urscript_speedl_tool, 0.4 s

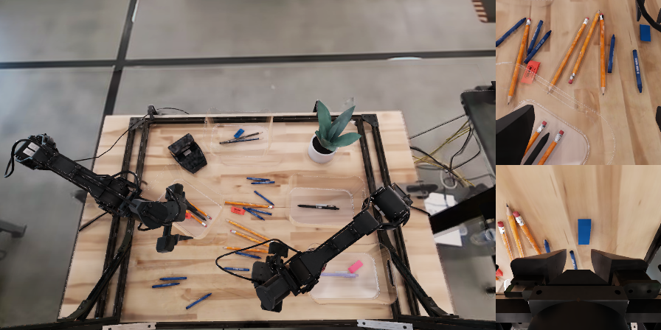R 35 985 77, -42 91 7, -17 0 -99, 34. L -179 856 211, 69 73 -5, -5 -3 -100, 79. Camera 1033, -2 91 42, 100 2 0

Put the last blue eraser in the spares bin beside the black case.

speedl(in_tool([0.007, 0.010, 0.011, 0.00, 0.00, 0.00]), a=5) # right
rq_move(142) # right
speedl(in_tool([0.000, 0.000, 0.000, 0.00, 0.00, 0.00]), a=5) # left
rq_move(1) # left
